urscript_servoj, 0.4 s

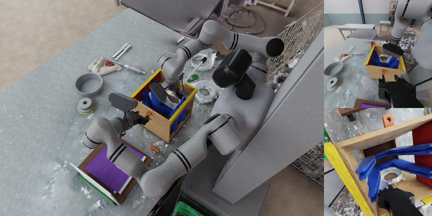R joints 115 105 -144 -48 -83 -102 184, 290 -17 190, 2 -32 -95, 93 -34 14, 3. L joints -25 -54 86 75 57 97 -110, 316 237 302, 9 -70 -70, -99 -13 0, 44. Camera -27 595 1090, 31 -46 -83, -83 -56 0
servoj([2.0004, 1.8248, -2.5150, -0.8414, -1.4415, -1.7780, 3.2159]) # right
rq_move(244) # right
servoj([-0.4299, -0.9439, 1.5057, 1.3061, 0.9935, 1.6867, -1.9278]) # left
rq_move(81) # left

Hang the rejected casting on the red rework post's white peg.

servoj([1.9944, 1.7310, -2.4795, -0.9487, -1.4144, -1.7948, 3.2813]) # right
rq_move(255) # right
rq_move(80) # left
